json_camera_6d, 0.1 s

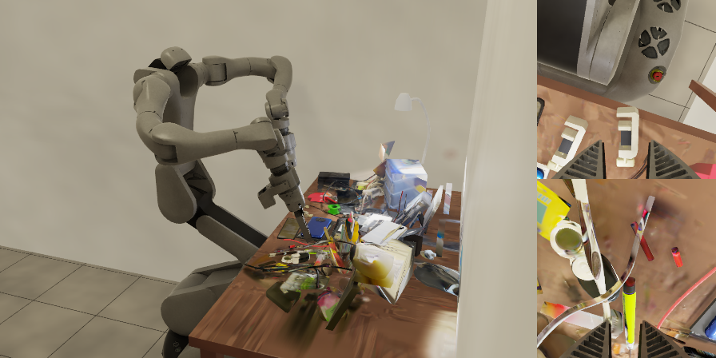R 127 183 1673, 38 86 33, -4 -34 94, 25. L 100 51 2032, 21 92 33, 0 -34 94, 38. Camera 815, 0 -94 -34
{"right": {"position": [0.127, 0.183, 1.673], "rotation": [-0.924, 0.370, 0.091, -0.044, -0.341, 0.939], "gripper": 0.025}, "left": {"position": [0.100, 0.051, 2.032], "rotation": [-0.978, 0.197, 0.076, 0.004, -0.341, 0.940], "gripper": 0.038}}

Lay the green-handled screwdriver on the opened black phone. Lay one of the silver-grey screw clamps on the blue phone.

{"right": {"position": [0.126, 0.193, 1.680], "rotation": [-0.925, 0.369, 0.089, -0.047, -0.345, 0.938], "gripper": 0.025}, "left": {"position": [0.097, 0.063, 2.039], "rotation": [-0.979, 0.190, 0.073, 0.003, -0.344, 0.939], "gripper": 0.038}}
